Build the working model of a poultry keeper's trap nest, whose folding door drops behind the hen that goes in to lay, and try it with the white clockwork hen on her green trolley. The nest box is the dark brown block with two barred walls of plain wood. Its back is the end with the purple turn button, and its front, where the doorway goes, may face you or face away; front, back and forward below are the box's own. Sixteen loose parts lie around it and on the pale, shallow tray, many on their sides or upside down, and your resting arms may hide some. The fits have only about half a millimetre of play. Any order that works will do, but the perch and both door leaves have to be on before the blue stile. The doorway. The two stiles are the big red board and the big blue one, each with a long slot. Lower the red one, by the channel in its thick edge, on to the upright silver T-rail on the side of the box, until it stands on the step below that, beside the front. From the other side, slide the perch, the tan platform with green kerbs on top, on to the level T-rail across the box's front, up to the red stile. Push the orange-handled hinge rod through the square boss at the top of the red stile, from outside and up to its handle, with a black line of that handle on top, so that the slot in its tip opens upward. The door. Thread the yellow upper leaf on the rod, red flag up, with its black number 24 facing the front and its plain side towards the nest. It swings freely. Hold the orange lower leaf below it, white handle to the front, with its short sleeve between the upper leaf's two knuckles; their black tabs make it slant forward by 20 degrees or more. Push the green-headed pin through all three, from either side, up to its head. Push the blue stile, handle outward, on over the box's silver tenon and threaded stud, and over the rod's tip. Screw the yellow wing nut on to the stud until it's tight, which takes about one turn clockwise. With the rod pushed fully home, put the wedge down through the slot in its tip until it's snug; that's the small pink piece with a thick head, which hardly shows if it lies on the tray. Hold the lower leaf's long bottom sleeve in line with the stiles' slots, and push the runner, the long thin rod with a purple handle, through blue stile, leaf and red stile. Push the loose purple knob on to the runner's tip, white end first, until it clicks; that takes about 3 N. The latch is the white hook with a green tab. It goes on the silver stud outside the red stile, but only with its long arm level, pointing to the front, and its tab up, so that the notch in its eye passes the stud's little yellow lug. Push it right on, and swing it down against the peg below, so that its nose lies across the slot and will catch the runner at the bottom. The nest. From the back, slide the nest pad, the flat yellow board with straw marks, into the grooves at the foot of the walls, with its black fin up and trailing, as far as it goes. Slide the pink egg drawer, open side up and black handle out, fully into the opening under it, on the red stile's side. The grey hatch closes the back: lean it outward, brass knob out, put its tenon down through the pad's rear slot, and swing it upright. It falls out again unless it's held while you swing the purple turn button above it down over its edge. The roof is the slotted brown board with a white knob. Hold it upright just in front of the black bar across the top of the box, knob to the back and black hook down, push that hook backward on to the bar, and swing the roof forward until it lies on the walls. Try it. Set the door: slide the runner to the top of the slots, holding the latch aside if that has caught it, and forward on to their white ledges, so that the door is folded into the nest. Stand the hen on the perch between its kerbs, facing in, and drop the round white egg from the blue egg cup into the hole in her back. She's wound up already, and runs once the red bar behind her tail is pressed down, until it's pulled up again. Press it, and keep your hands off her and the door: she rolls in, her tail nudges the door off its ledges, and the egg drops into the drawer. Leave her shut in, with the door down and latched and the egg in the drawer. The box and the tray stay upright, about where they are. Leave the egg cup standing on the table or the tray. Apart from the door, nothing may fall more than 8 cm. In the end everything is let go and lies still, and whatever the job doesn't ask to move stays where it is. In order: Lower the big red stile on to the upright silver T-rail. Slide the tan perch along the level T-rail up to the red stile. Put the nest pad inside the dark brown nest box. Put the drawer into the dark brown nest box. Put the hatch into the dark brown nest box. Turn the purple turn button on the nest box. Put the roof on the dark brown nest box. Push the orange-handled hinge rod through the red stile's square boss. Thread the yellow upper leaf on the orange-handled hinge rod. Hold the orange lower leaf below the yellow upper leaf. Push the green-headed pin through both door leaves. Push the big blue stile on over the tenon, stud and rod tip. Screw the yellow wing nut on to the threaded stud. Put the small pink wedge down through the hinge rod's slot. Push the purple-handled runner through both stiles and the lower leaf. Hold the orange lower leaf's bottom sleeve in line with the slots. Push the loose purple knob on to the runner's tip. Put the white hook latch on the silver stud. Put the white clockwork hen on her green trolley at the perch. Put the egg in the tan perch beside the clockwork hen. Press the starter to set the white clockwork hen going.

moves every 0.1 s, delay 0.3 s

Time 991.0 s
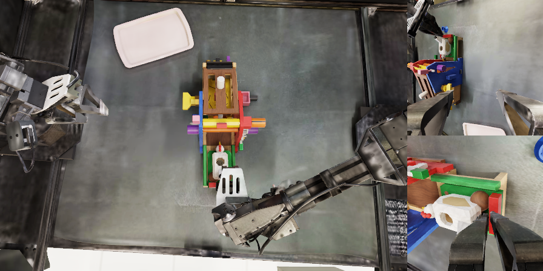C576 R512700269500591542500542409000 L443662300555582485584445506062

R501508501 L505507498501500504500
R502509501 L504507498501500504500
R502509501 L505507498502500504500
R502509501 L505508498502500504500
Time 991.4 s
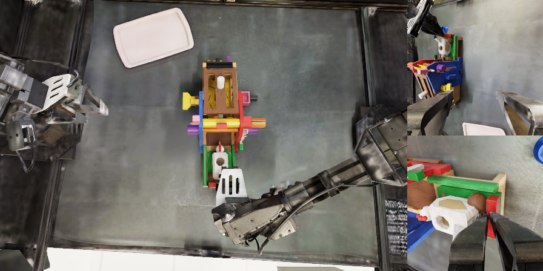C576 R512702269500591542500542409000 L443662300555582485584445506062

R501503499 L504507498501500504500
R501499499 L504507497501500504500
R501496498 L504507497501501504500
R500492497 L504508498501501504500
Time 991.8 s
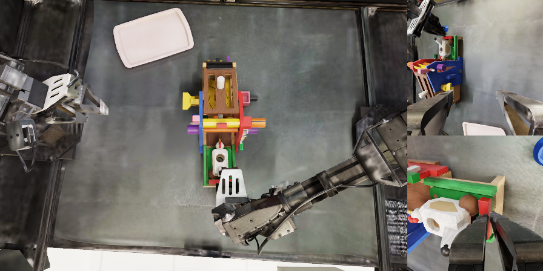C576 R513703269500591542500542409000 L443662300555582485584445506062

R499492496 L505508498501500504500
R499491495 L505508498501500504500
R498490494 L505508498502500504500
R498488493 L504508498502500504500
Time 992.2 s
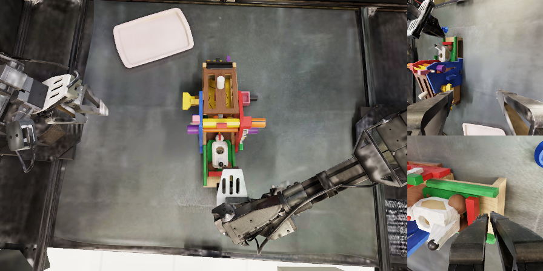C576 R513703269501590543500543410000 L443662300555582485584445506062

R498486492 L504508498501500504500
R498487492 L504508497501501504500
R498485492 L504508498501500504500
R498486491 L504508498501500504500
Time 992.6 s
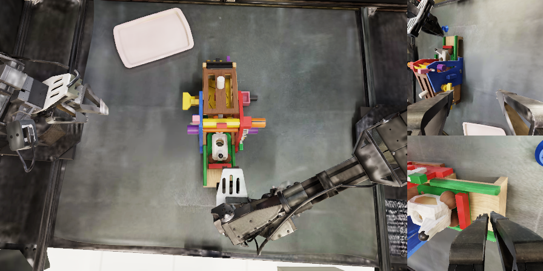C576 R513701269502590543499543410000 L443662300555582485583445506062

R498484491498499502500 L504508498502500504500
R498483491498498503500 L504508498502500504500
R498482491499499503500 L504508498502501504500
R498483490499499503500 L504508498501501505500
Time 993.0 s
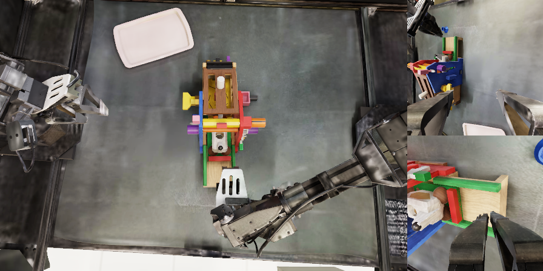C576 R513699268503590543499543410000 L443662300555582485584445506062

R498483491499499503500 L504508498501500505500
R498483491499499503500 L504508498501500505500
R498482491498499502500 L505508498501500504500
R498481491498499503500 L505508498501500504500
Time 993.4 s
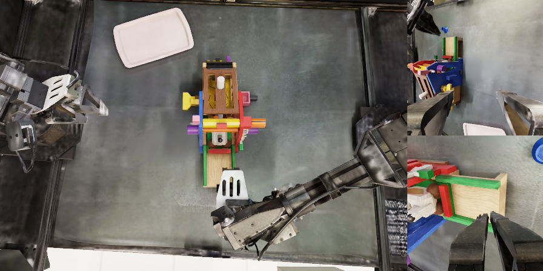C576 R513696267502590543500543410000 L443662300555582485584445505062

R498481492498499503500 L505508498502500504500
R499483492499499503500 L504508498502500504500
R499486491498499502500 L504508497501500504500
R498488492498499502500 L504507497501500504500
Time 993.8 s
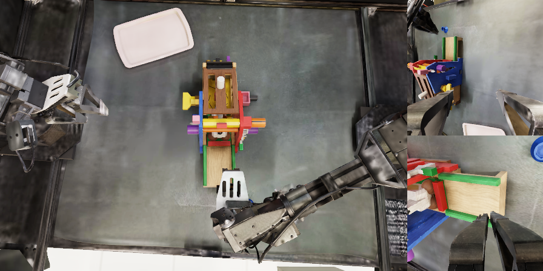C576 R513694267502590543500543410000 L443662300555582485584445506062

R498489493498499503500 L504508497501500504500
R499491494499499503500 L504508497501501504500
R498491494499499503500 L504508497501501504500
R499491495 L504508498501500504500
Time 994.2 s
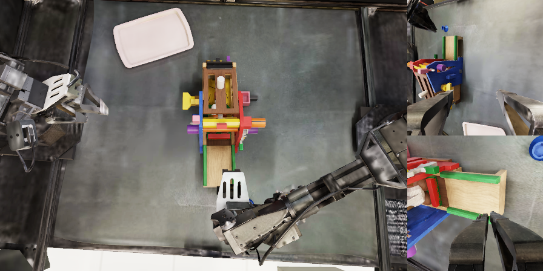C576 R513692266502590543500543410000 L443662300555582485584445506062

R499491494 L504508498502500504500
R499491494 L504508498502500504500
R499492494 L504508498502500504500
R499491495 L504508498501501505500
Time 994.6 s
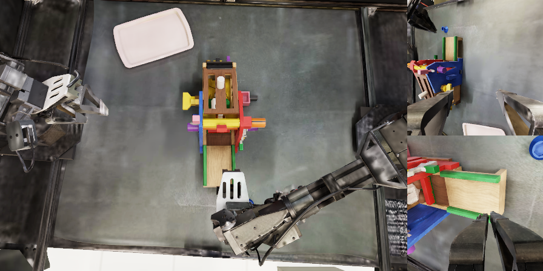C576 R513692266502590543500543410000 L443662300555582485584445506062

R499491494 L504508498501501505500
R499493495 L504507498501500504500
R499494496 L505508498501500504500
R499494496 L505508498501500504500
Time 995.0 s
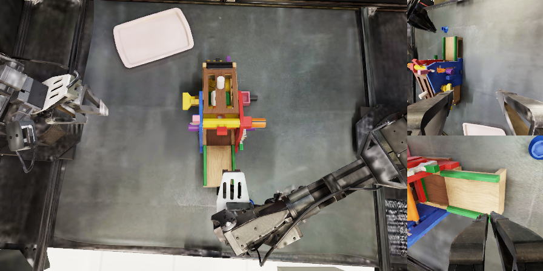C576 R513692266501590543500543410000 L443662300555582485584446505062

R499493496 L504508497502500504500
R499494496 L505508498502500504500
R499494497 L504508497501501504500
R499493497 L504508497501501504500
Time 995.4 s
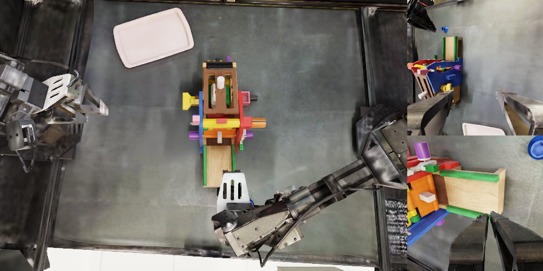C576 R513692266501590543500543410000 L443662300555582485584445506062

R499494496 L504508498501500504500
R499495496 L505508498502500504500
R499495497 L505508498502500504500
R499495497 L505508498501500504500
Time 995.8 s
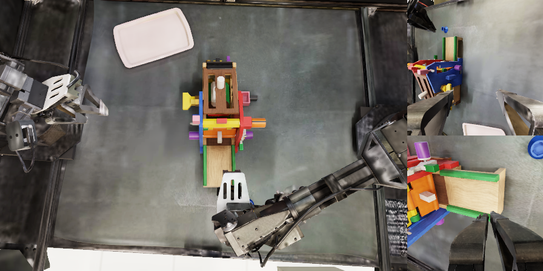C576 R513691266501590543500543410000 L443662299555582485584445506062

R499495497 L504508497501500504500
R499495496 L504508498501500505500
R499495496 L504508498502501504500
R500495496 L504508498502501504500
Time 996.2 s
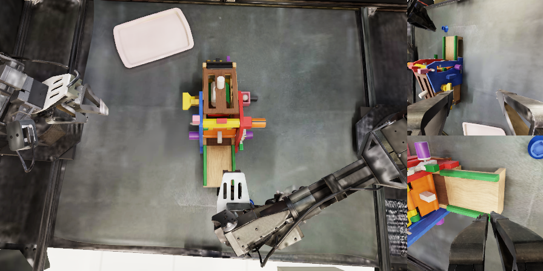C576 R513691266501590543500543410000 L443662300555582485584445506062

R507480508496502504540 L505508498502500504500
R514466521494504507540 L505508498501500504500
R521458531492506509540 L504508498501501504500
R525460536492508509533 L504508498501500504500
R530466536492508509520 L504508498502500504500
R534469534493508509508 L504508498502500504500
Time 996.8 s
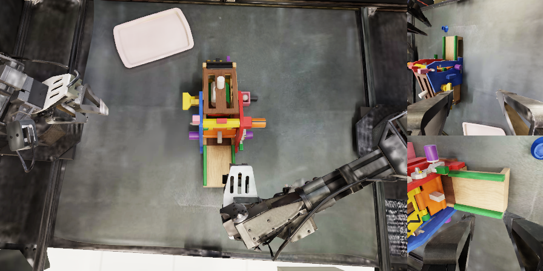C576 R517682270497593538496538407043 L443662299555582485584445506062

R534477529493507508500 L504508498501500504500
R533482525494507507500 L504508498501500505500
R529489521495506505500 L504508498501500505500
R529491520495506506500 L504508498502500504500
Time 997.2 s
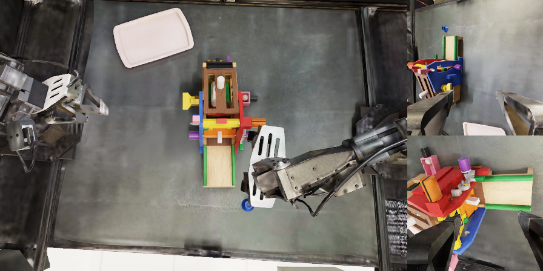C576 R527670283489595530484528405062 L443662300555582485583445506062

R532493519495506506500 L504508498502501504500
R530495518495506506500 L504508498501500504500
R532500518494506506500 L504508497501501504500
R534505518494507507500 L504508498501500504500
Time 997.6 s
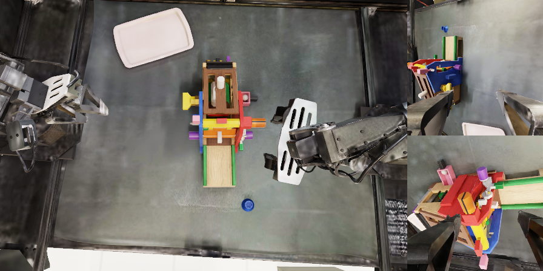C576 R537664291483595525476520405062 L443662300555582485584445506062

R527507514495506506500 L505508498501500504500
R515520513496506506500 L505508498502500504500
R506531513496507505500 L505508498502500504500
R501529511496506504500 L505508498501500504500
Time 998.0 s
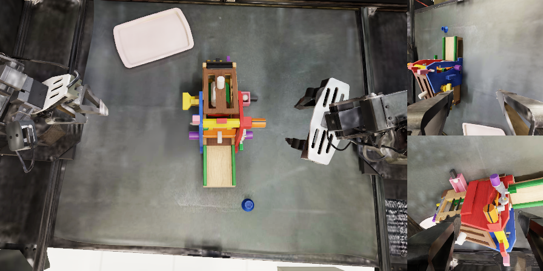C576 R548662297475595520469511406062 L443662299555582485584445506062

R499527509497505502500 L504508498501501505500
R497525506497504502500 L504508498501501505500
R497524505497503501500 L505508498501500504500
R496521505498503501500 L505508498502500504500
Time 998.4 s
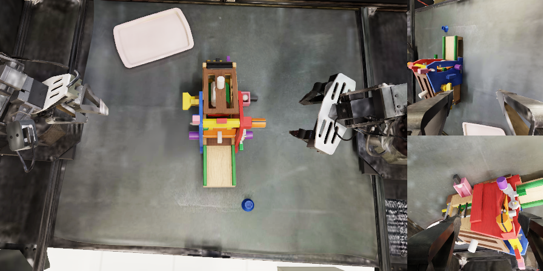C576 R549669301469593518463505407062 L443662299555582485584445506062

R497519504498503500500 L504508498502500504500
R498518503498503500500 L504508497502500504500
R498518504498503499500 L504508497501500505500
R498517503498503499500 L504508497501501505500
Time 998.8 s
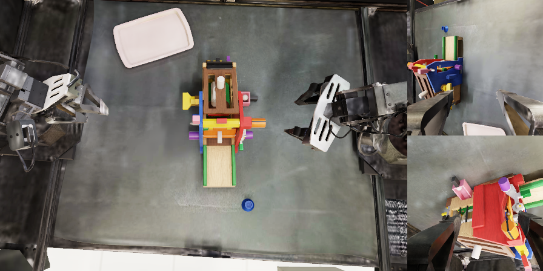C576 R548674303466593516461502408062 L443662300555582485584445506062

R499517503498502499500 L504508497501501505500
R499515502 L504508498502500504500
R500513502499502498500 L505508498502500504500
R500511500499502497500 L505508498501500504500
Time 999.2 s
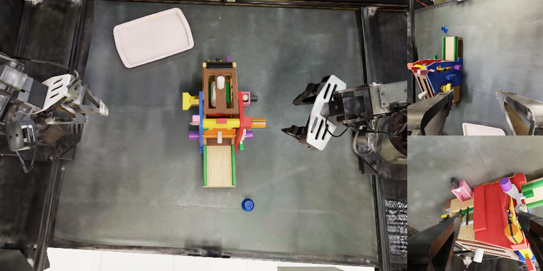C576 R547676304464592516459500409062 L443662300555582485584446506062

R500510500499501497500 L505508498501500504500
R500509500 L505508498501500504500
R500509500 L504507498501500504500
R500509500 L504508498502500504500
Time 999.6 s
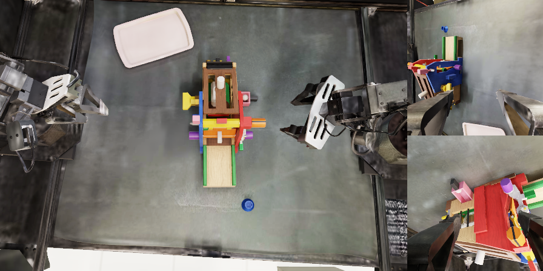C576 R547677304464592515459499409062 L443662300555582485584445506062

R500509500 L505508498502500504500
R500508500 L504508498501501504500
R500508501 L504508498501501505500
R500509501 L504508498501500504500
R500509500 L505508499502500504500
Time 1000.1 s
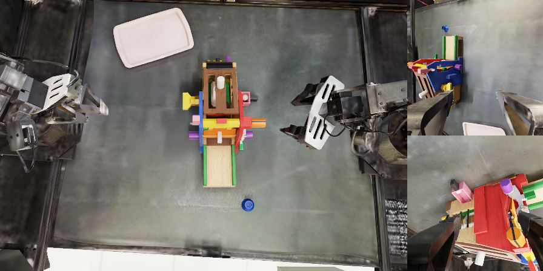C576 R547677304464592515459499409062 L443662300555582485584445506062

R500508500 L504508498502500504500
R500508500 L504508498501500504500
R500508500 L504508497501500505500
R500509500 L504508497501500504500
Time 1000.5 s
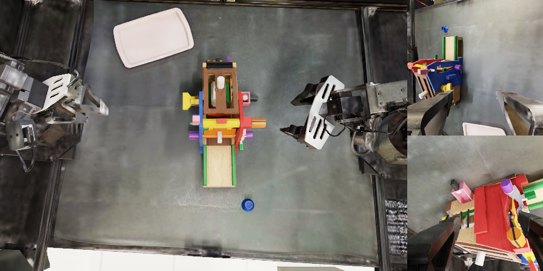C576 R547678304464592515459499409062 L443662300555582485584445506062

R500508500 L504508497501500504500
R500508500 L504508497501500504500
R500508500 L504508497501501504500
R500509500 L504508497502501504500
R500508500 L504508498501500504500
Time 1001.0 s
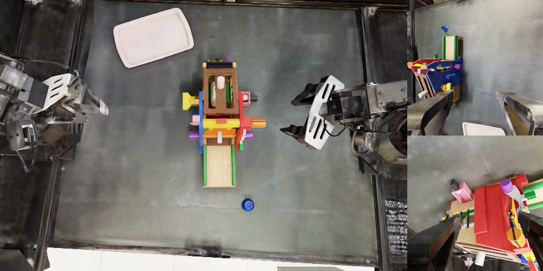C576 R547678304464592515459499409062 L443662300555582485584445506062

R500509500 L504508498502500504500
R500509500 L504508497501501504500
R500509500 L504508497501501504500
R500508500 L504508498501500504500
R500508500 L504508498502500504500
R500508500 L504508498502500504500
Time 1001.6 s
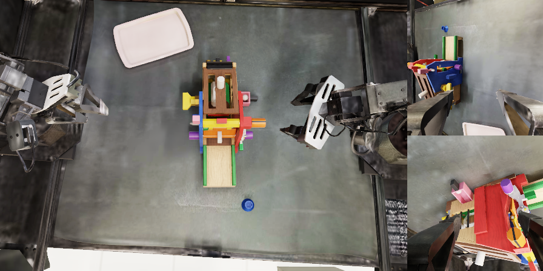C576 R547678304464592515459499409062 L443662299555582485584445506062

R500509500 L505508498501500504500
R500509500 L504508497501501504500
R501507500 L504508498501501504500
R500505500 L504508498502500504500
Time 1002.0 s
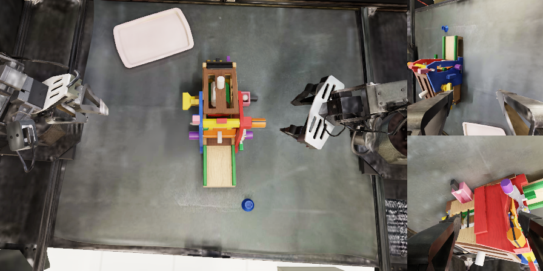C576 R547678304465592515458499409062 L443662300555582485584445506062

R500505500 L504508499501500504500
R500506500 L504508498501500504500
R500506500 L504508498501500504500
R500505500 L504508498502500504500
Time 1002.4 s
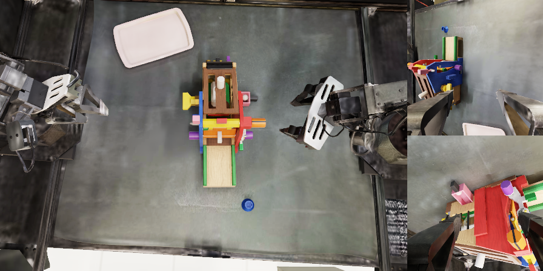C576 R547678304465592515458499409062 L443662300555582485584445506062

R500506500 L504508498502500504500
R500506500 L504508498502500504500
R500506500 L504508497501501505500
R501506500 L504508498501501505500
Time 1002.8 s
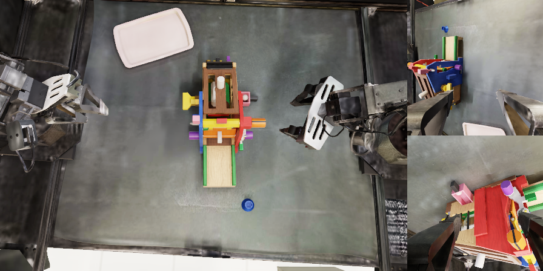C576 R547678304465592515458499409062 L443662300555582485583445506062

R500505500 L504508498501500505500
R500504500 L505508499501500504500
R500504501 L505508498502500504500
R500504501 L505508498502500504500
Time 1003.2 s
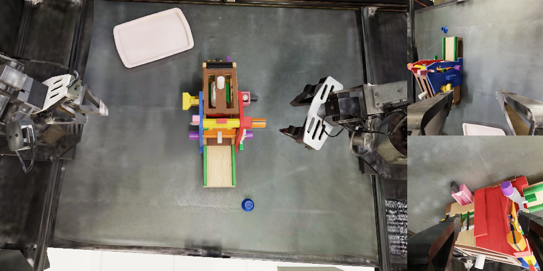C576 R547679304465593515458499409062 L443662300555582485584446506062

R500503500 L504508498501500504500
R500503500 L504508497501500504500
R500503500 L504508497501500504500
R500503500 L504508498501500504500
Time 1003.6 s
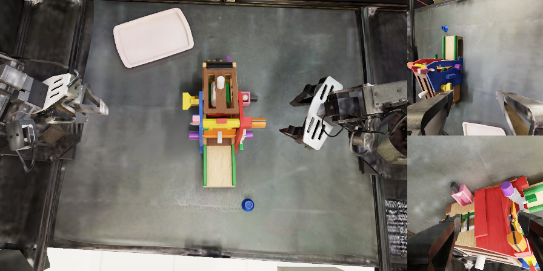C576 R547679304466593515458499409062 L443662300555582485584445506062

R501504500 L504508497501501504500
R500503500 L505507497501501504500
R500503500 L504508497502501504500
R500503500 L505508498502500504500
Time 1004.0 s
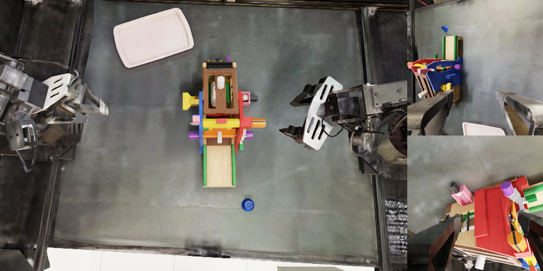C576 R547679304466593515458499409062 L443662300555582485584445506062

R500503500 L505508498501500504500
R500503500 L504508497501500504500
R500502500 L504508498501500504500
L505507498502500504500
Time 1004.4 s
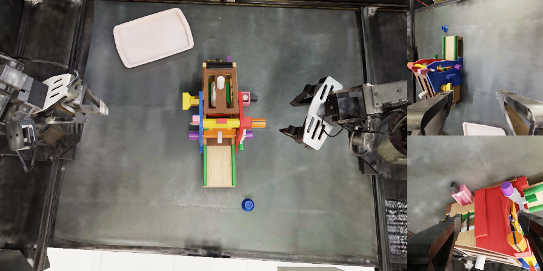C576 R547679304466593515458499409062 L443662300555582485584445506062

L504508498501500504500
L504508497501501504500
L504508497501501504500
L504508497501501504500
L504508498501500504500
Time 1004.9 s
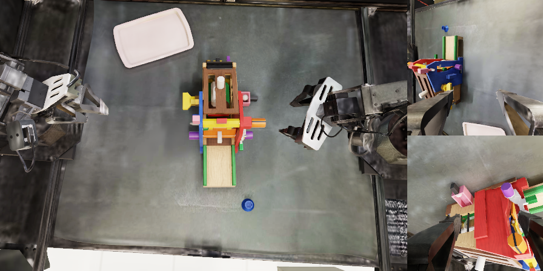C576 R547679304466593515458499409062 L443662300555582485584445506062

L504508499502500504500
L504508499502500504500
L504508499502500504500
L504508498501500505500
L504508498501500505500
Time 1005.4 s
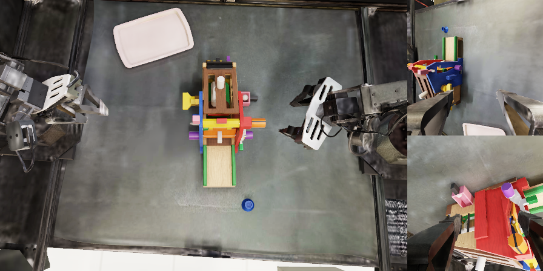C576 R547680304466593515458499409062 L443662300555582485583445505062

L505508498501500504500
L505508498501500504500
L505508498501500504500
L504508498502500504500
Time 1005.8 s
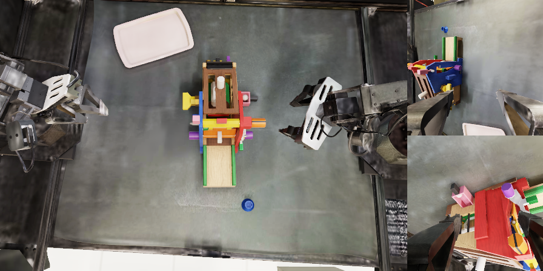C576 R547680304466593515458500409062 L443662300555582485584446506062

L504508499502500504500
L504508498502500504500
L504508498501500505500
L504508497501501505500
L504508497501501504500
L505508498501500504500
